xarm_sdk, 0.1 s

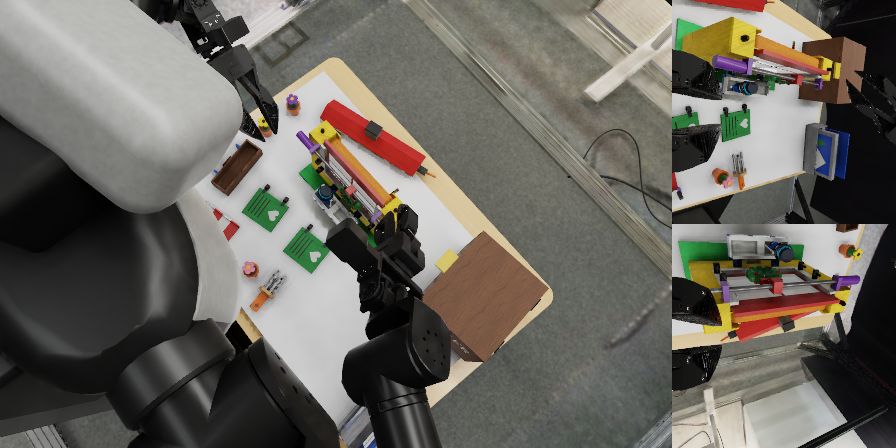R 355 -110 259, 56 52 -65, 80 -16 57, 19. L 269 167 242, -5 -80 -60, -99 -5 15, 23. Camera 117 -236 1142, 15 19 -97, 78 -62 0
right.set_servo_cartesian([355.2, -109.8, 258.9, 138.3, -30.2, 103.1])
right.set_gripper_position(175)
left.set_servo_cartesian([268.5, 167.0, 241.9, 166.2, -52.1, -76.3])
left.set_gripper_position(215)

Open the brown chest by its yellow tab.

right.set_servo_cartesian([345.1, -127.8, 251.4, 131.9, -25.1, 102.6])
right.set_gripper_position(188)
left.set_servo_cartesian([268.5, 167.0, 241.9, 166.1, -52.0, -76.2])
left.set_gripper_position(212)
